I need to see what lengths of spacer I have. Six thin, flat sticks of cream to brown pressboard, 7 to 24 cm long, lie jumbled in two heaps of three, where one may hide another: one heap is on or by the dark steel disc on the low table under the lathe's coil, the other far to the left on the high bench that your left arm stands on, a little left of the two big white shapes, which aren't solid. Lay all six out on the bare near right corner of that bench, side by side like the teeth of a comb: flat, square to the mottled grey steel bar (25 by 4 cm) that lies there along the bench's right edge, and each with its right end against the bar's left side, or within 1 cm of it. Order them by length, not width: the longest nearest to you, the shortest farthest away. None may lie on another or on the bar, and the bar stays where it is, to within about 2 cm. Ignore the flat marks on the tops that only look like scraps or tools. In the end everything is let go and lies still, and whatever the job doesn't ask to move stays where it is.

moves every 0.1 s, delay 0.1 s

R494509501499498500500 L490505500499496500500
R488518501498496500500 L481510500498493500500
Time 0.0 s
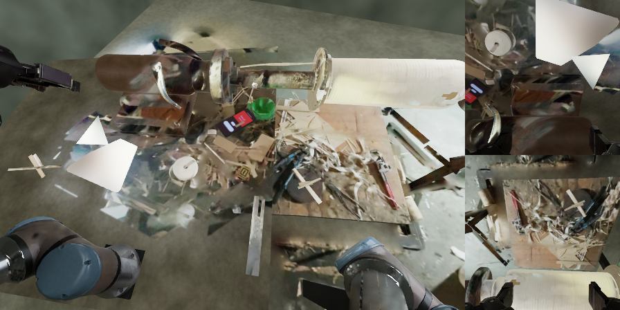C561 R622583312507588547401501512087 L395584345508588547401502514088

R476537503496492500500 L461521500496485500500
R466552504495488500500 L445530500494479500500
R454569505493485500500 L427540500492473500500
R446581506492482500500 L414547499490468500500
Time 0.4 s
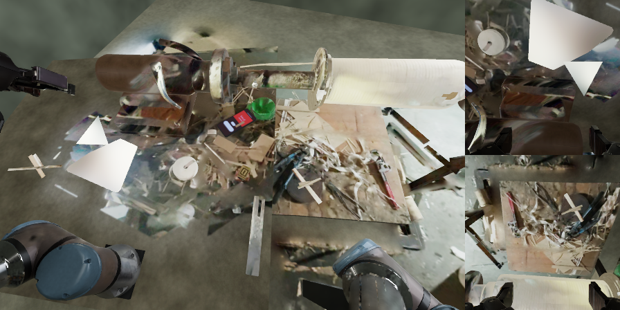C561 R616592313503589545400501505087 L385589345502589545400502501088

R440589506491480500500 L405551499489464499500
R437594506490479500500 L400554498489462498500
R435597506490478499500 L397555497489461497500
R434598505490478498500 L396556497490461496500
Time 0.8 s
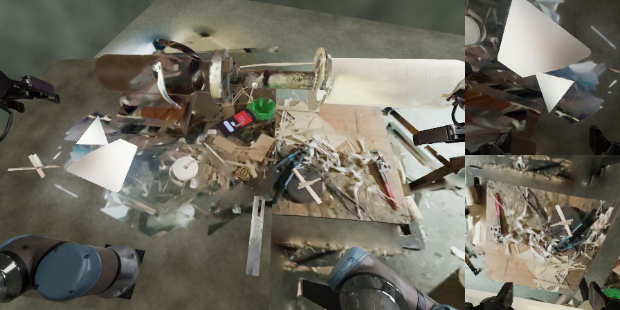C561 R602613315496592538401501488087 L362601346491593535404501471088

R434599505490478498500 L395557497490461495500
R434599505490478497500 L395557497490460494500
R435600505490478497500 L395557497491460493500
R436600506490478497500 L395556497491460493500
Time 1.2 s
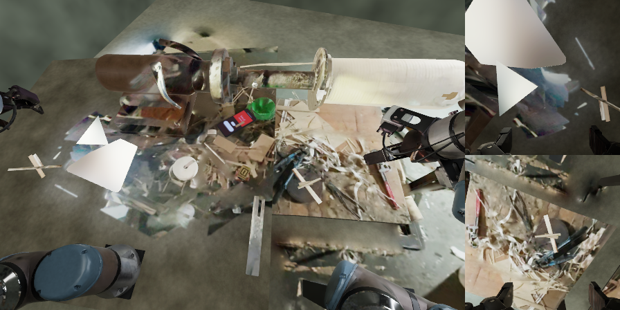C561 R586637317492595529405501470087 L337614345485596523419501442088

R439602507490478496500 L395556497492460492500
R443604508490478496500 L395556498493461491500
R449606510491478495500 L396556498494461491500
R453608512491477495500 L396556498494461490500
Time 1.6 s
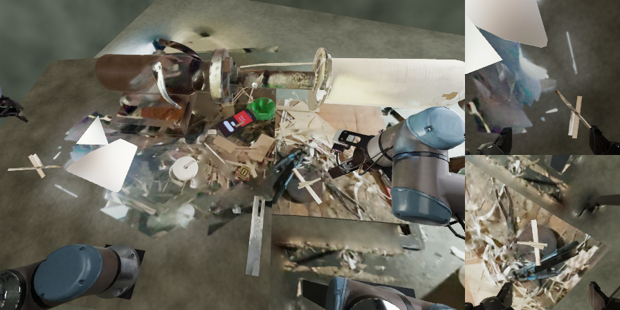C561 R572661320490598519412500453087 L312628345485598511442501418088

R460610515491477494500 L396557498495460490500
R466612517491477494500 L396557498495460489500
R473613520492477493500 L399555499497462490500
R479614523492477493500 L403553499497463490500
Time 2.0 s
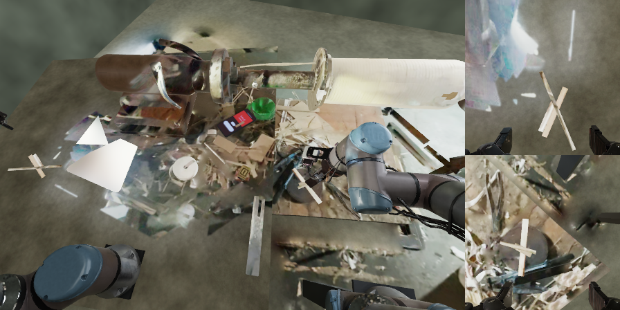C561 R563688324492599510422500437087 L287641346491600503472500404088

R486611524493478493500 L417546498498468491500
R491607524493479493500 L429539498499473492500
R496593522495482494500 L451528498499481494500
R499580519496484494500 L469518499500488496500
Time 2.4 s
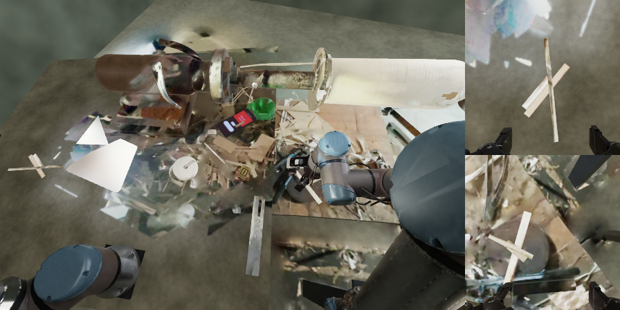C561 R560714330497600503435500424087 L268651346498600500497500400088

R500556513497489496500 L484510500500494498500
R500536509498493497500 L492505500500497499500
R500519505499496499500 L497503500
R500509503 L498501500
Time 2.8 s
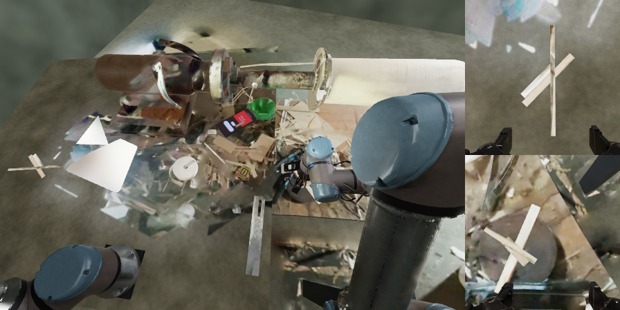C561 R560727333500600500442500419087 L264654346500600500502500400088

R500504501
R500502501
hold
hold
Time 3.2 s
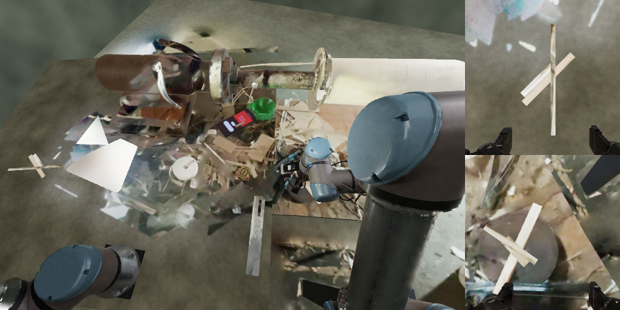C561 R559728333500600500443500418087 L264654346500600500503500400088

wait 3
R507505503500494500493
R514510506500488500493
R527521511500475500478
R537530516500465499478
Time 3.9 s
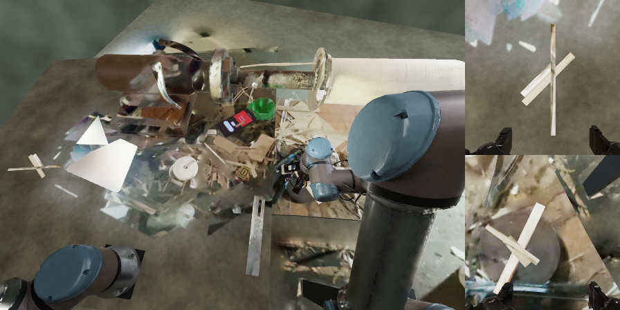C561 R562729334499600500448500415083 L264654346500600500503500400088

R550541522500453499464
R559548526500444499466
R563551527500441500460
R564552527500440500465
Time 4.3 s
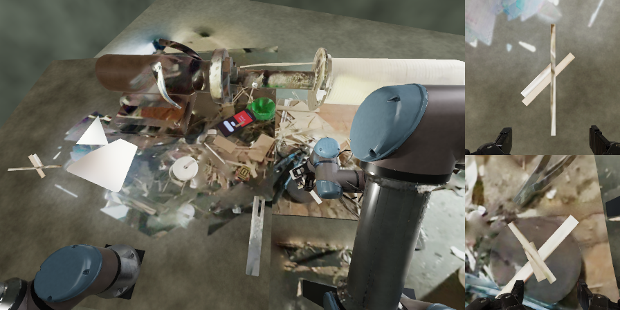C561 R574739340500600500485500401056 L264654346500600500503500400088

R556546524500447500467
R548540520500454500475
R533528514500468500485
R521518508500480500491
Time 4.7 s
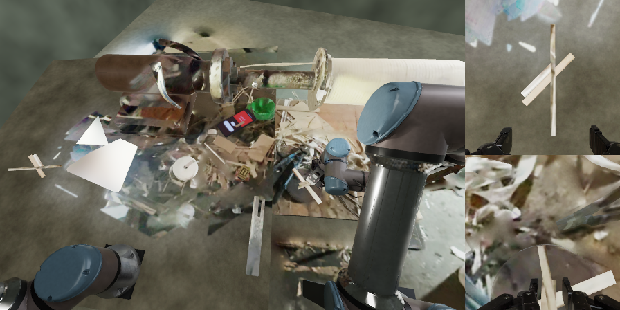C561 R587750345500600500528500404025 L264654346500600500503500400088

R512510504500489500500
R506505502500495500500
R503503501
hold
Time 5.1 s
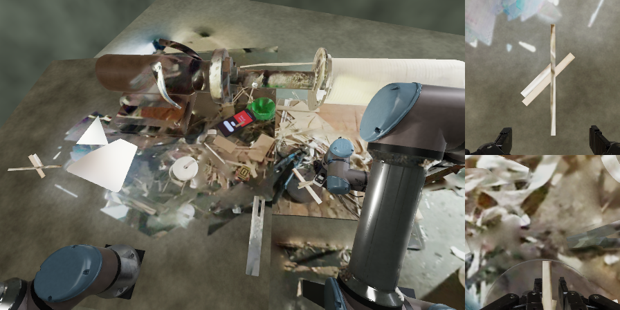C561 R590752346500600500537500407022 L264654346500600500503500400088

hold
hold
hold
hold
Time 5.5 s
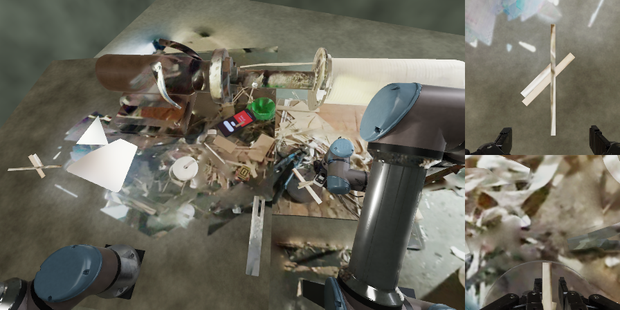C561 R590752346500600500537500407022 L264654346500600500503500400088

hold
R498507501
R497515503
R497518503
R498518502
R498515501
R499511500
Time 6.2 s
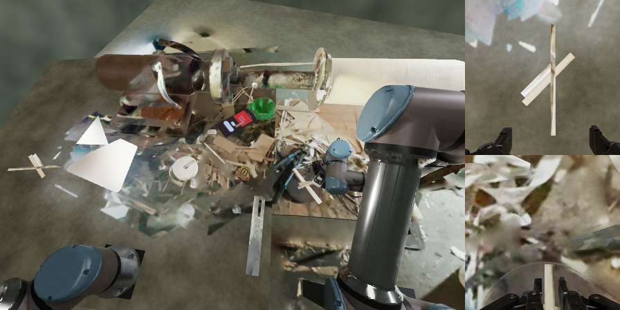C561 R589756347500600500537500407022 L264654346500600500503500400088

R499508500
R499505500
R500503500
R500502500
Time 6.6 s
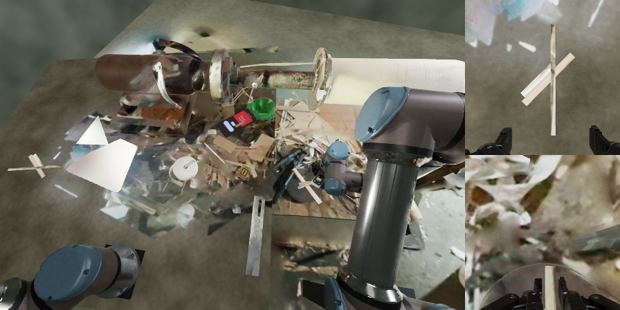C561 R589758347500600500537500407022 L264654346500600500503500400088

hold
hold
R500501500500500500490
R500500500500500500490
R500500500500500500478
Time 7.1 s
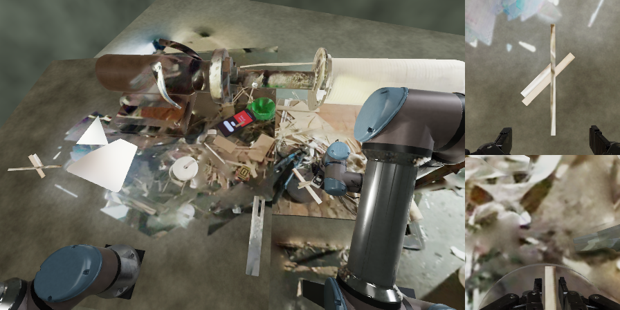C561 R589759347500600500537500407022 L264654346500600500503500400088

R500500500500500500478
R500497500500500500485
R500495500500500500488
R500489500500500500488
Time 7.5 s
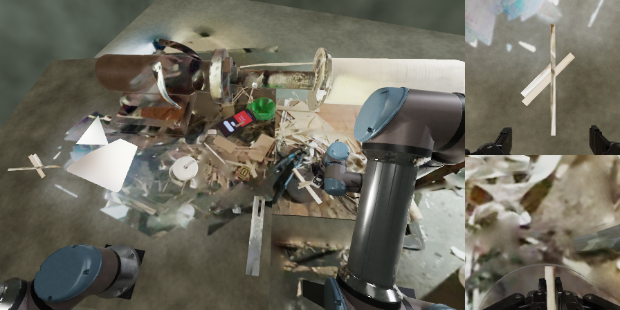C561 R589759347500600500537500407012 L264654346500600500503500400088

R500483500500500500488
R500480500
R500478500
R500483500
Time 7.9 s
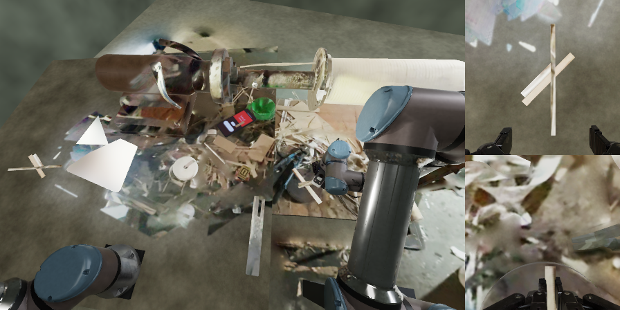C561 R589755347500600500537500407012 L264654346500600500503500400088

R500488500
R500492500
R500495500
R500497500
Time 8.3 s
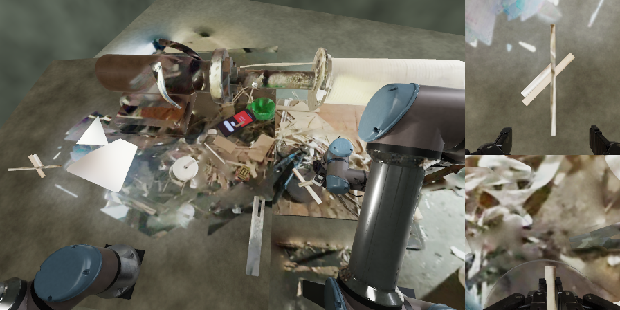C561 R589752347500600500537500407012 L264654346500600500503500400088

hold
hold
hold
hold
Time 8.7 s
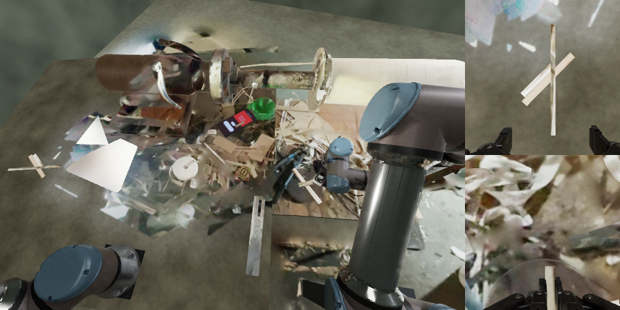C561 R589752347500600500537500407012 L264654346500600500503500400088

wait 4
R499491497500501500490 L511501499500500500478
R499480495500502500490 L521502499500500500478
R498459489500504500490 L539508497500500500460
R496441484500506500490 L553511496501500500460
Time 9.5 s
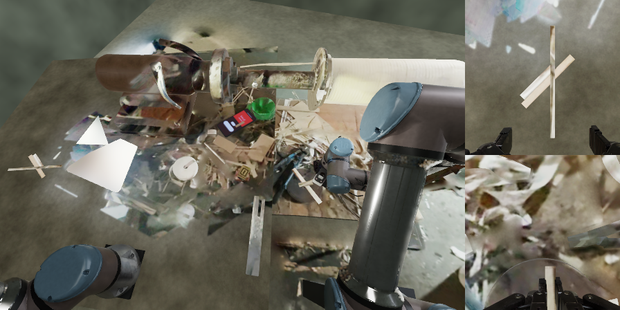C561 R589749346500600500536500407012 L267655345500600499503499400074

R494423477500507500490 L565527495500501500460
R491409473500508500490 L572541495500501500460
R488401469500509500490 L569553495500501500466
R485396466500509500490 L563561495501501500472
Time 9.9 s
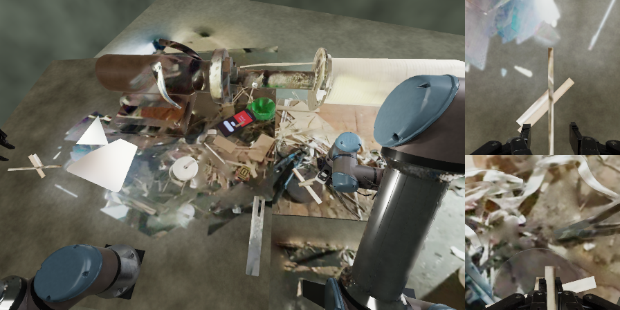C561 R587730341500600500530500405012 L282662344500600499502499400036

R481394464500510500490 L552558496501500500483
R478394462500510500490 L543552496501500500492
R474395461500510500490 L530537498
R472396459500510500490 L519525498
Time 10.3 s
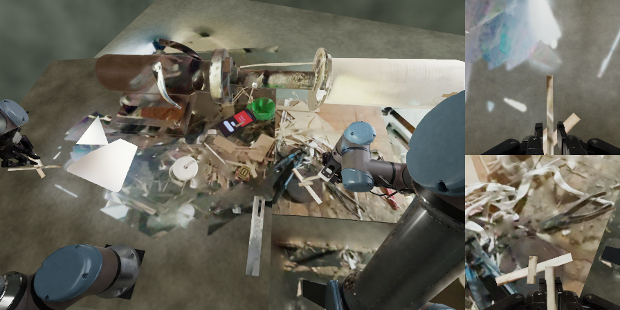C561 R583705333500600500523500403012 L294675343500600500502500400019

R463401456500510500490 L511514499
R455406453500511500490 L506507499
R442420449500512500490 L504504500
R431432446500512500490 L502502500
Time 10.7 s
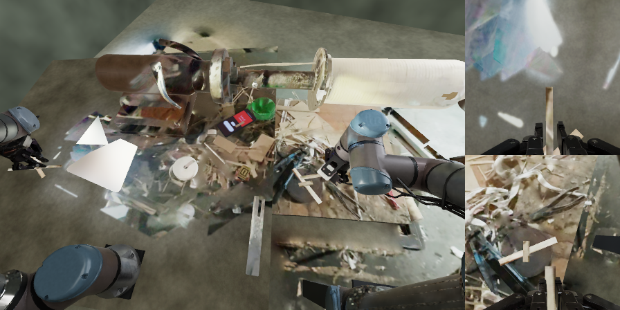C561 R573681324500600500514500401012 L296678343500600500502500400019

R420451445500512500490 L502501500
R412467444500512500490
R406485445500511500490
R402498446500511500490
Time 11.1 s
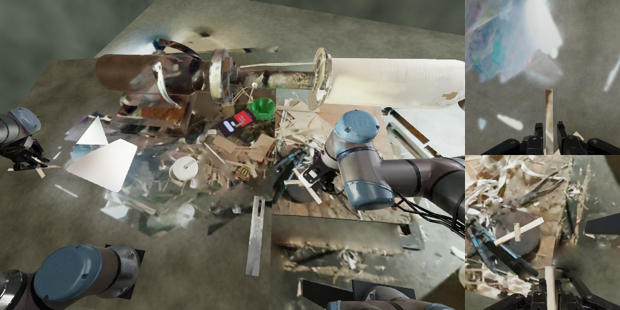C561 R554670311500600500504500400012 L297679343500600500502500400019

R400508447500510500490
R399513448499510500490
R399516449500510500490
R399517450500510500490
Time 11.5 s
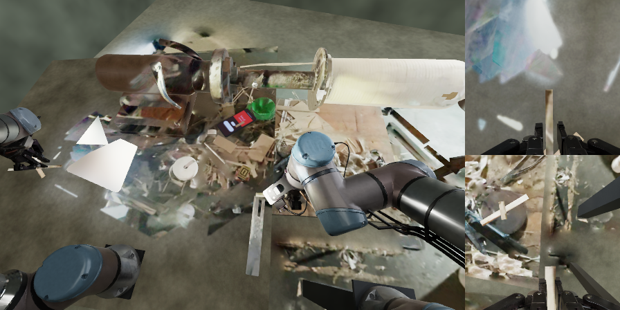C561 R529672299500600500496500400012 L297679343500600500502500400019

R403518452500510500490
R406517454500509500490
R419515460500508500490
R431513466500506500490
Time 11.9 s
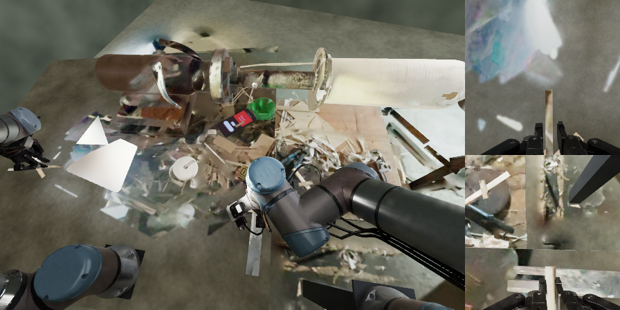C561 R506676289500600500488500401012 L297679343500600500502500400019

R452509476500504500490
R470505484
R484502491
R492501495
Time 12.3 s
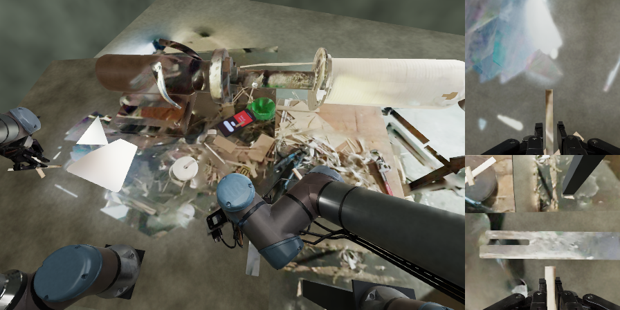C561 R495678283500600500485500401012 L297679343500600500502500400019

R496500498
R498500499
hold
hold
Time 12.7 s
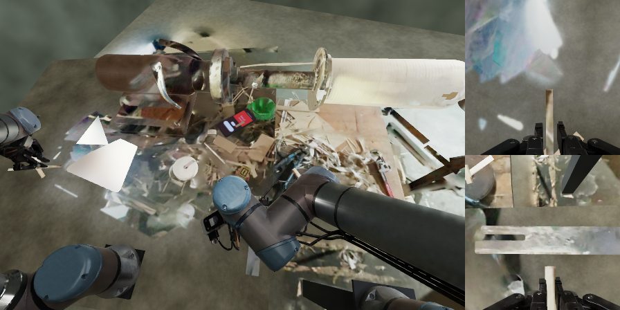C561 R494679283500600500484500401012 L297679343500600500502500400019

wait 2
R503506501 L500508500
R506513502500501500490 L500516500
R506516502 L500519500
R506517501 L500521499
R504514500 L500517499
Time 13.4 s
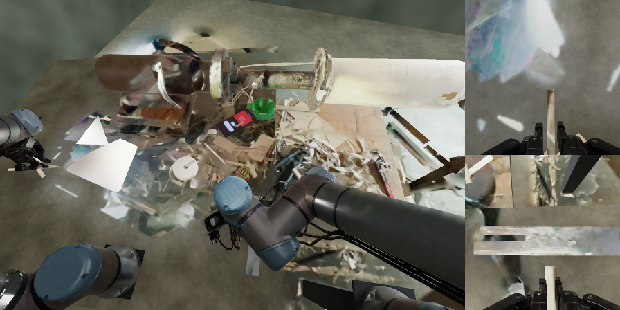C561 R495681283500600500484500401012 L296681343500600501502501400019

R503512500 L500513499
R502509500 L501510499
R502506500 L501508499
R502505499 L501506499
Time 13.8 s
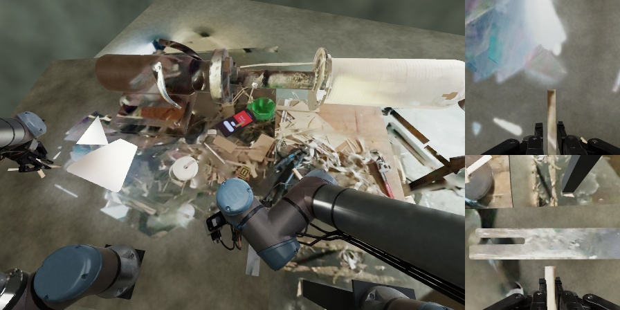C561 R495683283500600500483500401012 L296684343500600501502501400019

R502503499 L501505499
R501502499500500500514 L501504499
R501502499500500500510 L501503499
R501501500500500500510 L501502499499500500490
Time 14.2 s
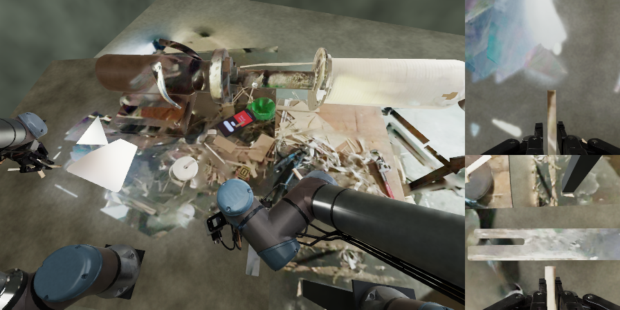C561 R495684283500600500483500401012 L296685343500600501502501400019

R501501500500500500510 L501501499499500500490
R501500500500500500507 L500501499499500500481
L501500500500500500481
R500496500 L500497500500500500490
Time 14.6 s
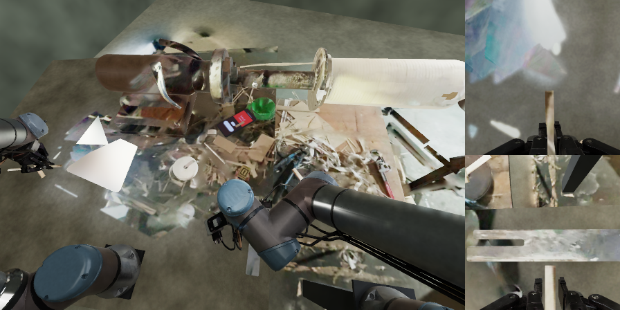C561 R496684283500600500483500401022 L296685343500600500502500400009

R500493500 L500492500500500500491
R499487500 L501484500500500500492
R499481501 L500478500501500500492
R499479501 L499474501
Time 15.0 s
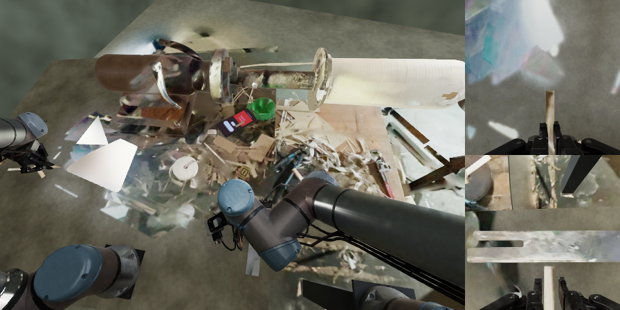C561 R496683283500600500483500401022 L297684342500600499502499400009

R499479501 L499474502
R499484501 L499480502
R499489501 L499485502
R499493501 L499490502
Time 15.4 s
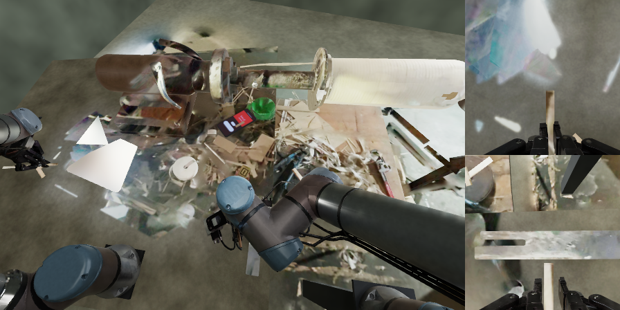C561 R496679283500600500483500401022 L297679342500600499502499400009

R499496501 L499493502
R499497501 L499495501
L499496501
L499497501
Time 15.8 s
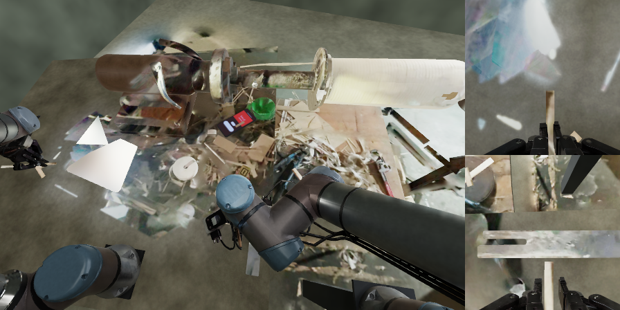C561 R496677283500600500483500401022 L297678343500600500502500400009

L500498501
hold
hold
hold
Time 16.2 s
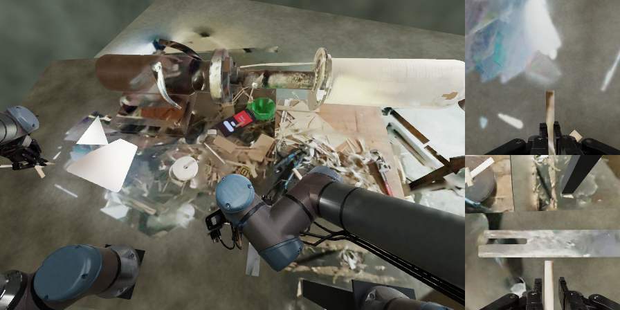C561 R495677283500600500483500401022 L297677343500600501502501400009

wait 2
R510499504499505500500 L509494498
R520497509499510500500 L519487496
R540493518499521500500 L538475493499501500492
R556489526500529500500 L553465489
R575486535500539500500 L572457486499502500492
R588484541500546500500 L585452483499503500492
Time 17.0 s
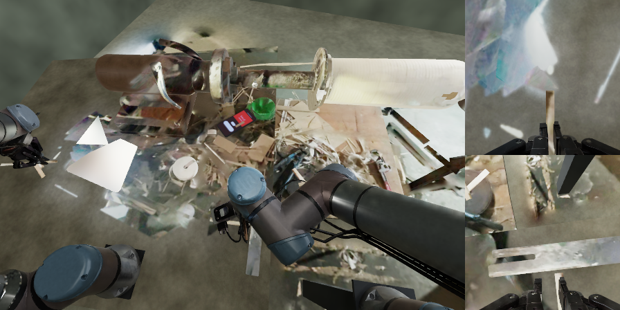C561 R505676288500600500466500406022 L306670342500600500501500400009

R597482545500551500500 L596453481499503500492
R602481547500553500500 L603455480499503500492
R605483548500555500500 L608462480500503500492
R606485549500557500500 L612468480500503500492
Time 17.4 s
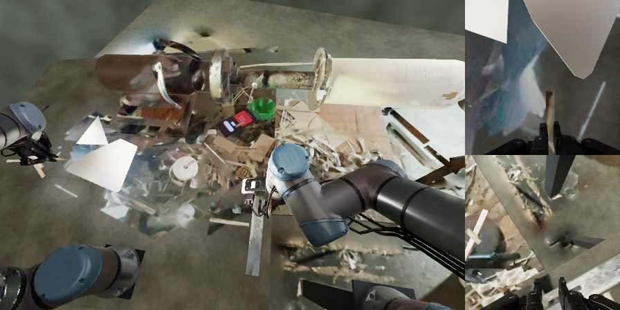C561 R529671299500600500430500429022 L330658338500600500499500400009

R605496550500560500500 L614476480500503500492
R603507551500563500500 L616483481499503500492
R595526551500565500505 L616489479499503500492
R588543551500567500505 L617494477
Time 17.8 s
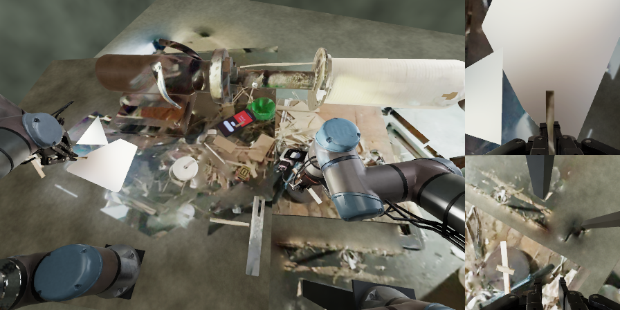C561 R554671312500600500404500472022 L357652333500600500496500400009

R575564548499566500506 L616498472499503500492
R564579546499565500506 L615501468
R551592542499562500500 L613505462500503500492
R542600539500560500500 L611507458
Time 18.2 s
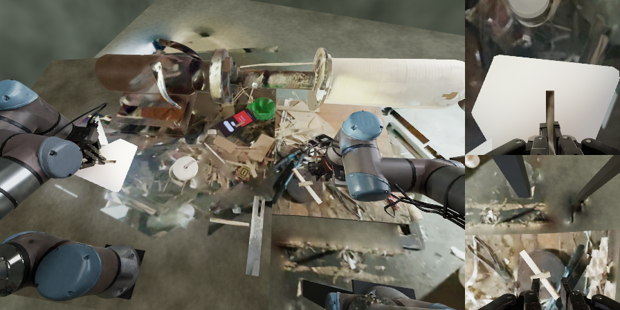C561 R571687324500600500403500526027 L386651327500600500494500400009

R534605537500558500500 L609510452500503500492
R529609536500557500500 L606513448499503500492
R524611534500556500500 L604515444499503501492
R520613533500556500500 L602517441499503501492
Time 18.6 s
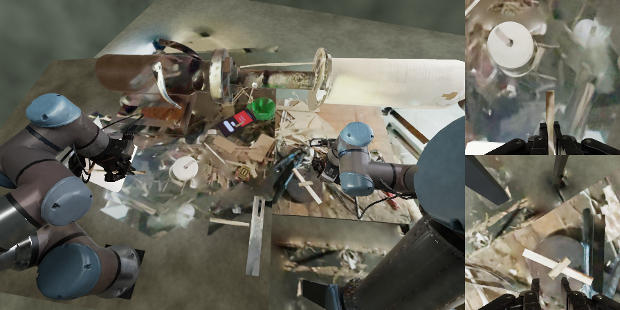C561 R579712333500600500427500568028 L413653316501600500491500400009

R516610531500554500500 L601518439500503501492
R513607529500552500500 L600518438
R509593524500545500500 L600518438500503500492
R506580520500538500500 L600519438
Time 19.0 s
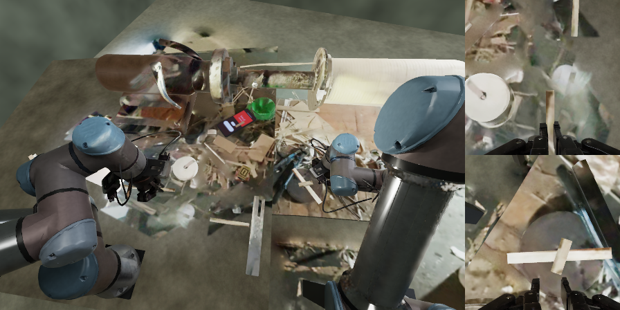C561 R583738340500600500463500593028 L438657302500600500489500401009

R504556514500527500500 L598521435500503500492
R502536509500517500500 L596524432
R501520505500509500500 L591528427500503500492
R501509502500505500500 L585533423500503500492
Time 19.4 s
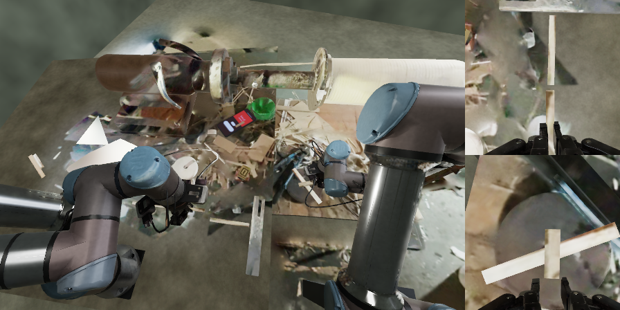C561 R584751343500600500484500599028 L461662286500600500487500401009

R500504501 L574538420500503501492
L564542419
L550540427501502500492
L539536436
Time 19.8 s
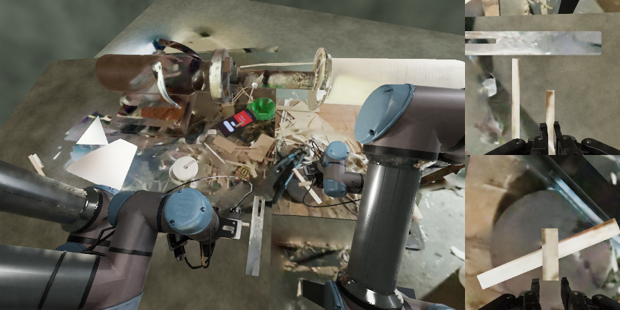C561 R584752344500600500486500599028 L479671267500600499484499401009

L525526455
L515517472
L507510485
L503505493
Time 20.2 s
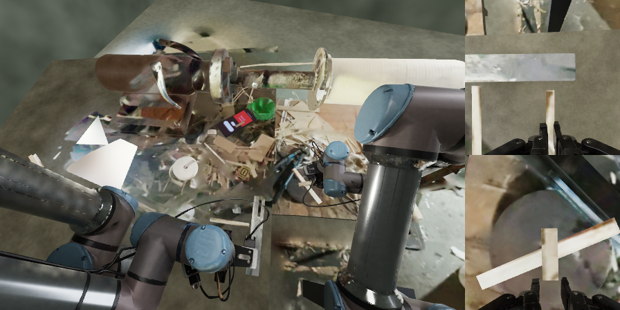C561 R584752344500600500487500599028 L484677256501600500484500401009

L501503498
hold
L499499503
L498499504
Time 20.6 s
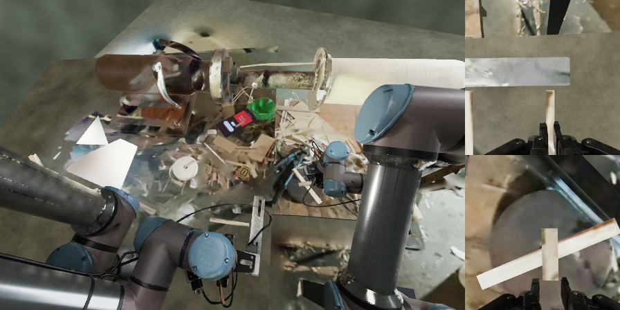C561 R584752344500600500486500599028 L485678255501600500484500401009

L498498503
L498498503
L499499502
hold
